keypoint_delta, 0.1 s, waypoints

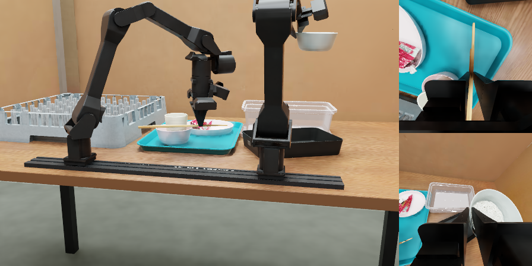R 287 -24 1166, 37 65 67, 93 -25 -27, 4. L 2 236 1147, -2 100 7, 15 7 -99, 6. Camera 319, 0 23 97, 100 0 0

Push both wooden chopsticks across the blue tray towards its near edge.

R500500500504499498495501500 L507541467491498499499501489
